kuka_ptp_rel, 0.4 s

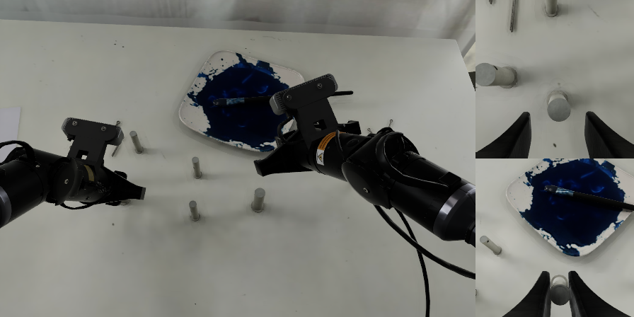R joints 28 84 -56 -9 24 16, 336 -81 187, 59 33 -74, 46 -89 -3, 13. L joints -17 88 -40 -2 26 -7, 296 218 86, 37 -7 -93, -18 -98 0, 39. Camera 4 0 716, 49 -1 -87, 2 -100 2

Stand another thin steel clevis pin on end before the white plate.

R: PTP_REL {A1 5.29, A2 7.40, A3 -4.71, A4 -1.49, A5 1.19, A6 2.02}
R: GRIP(0.0)
L: GRIP(39.7)
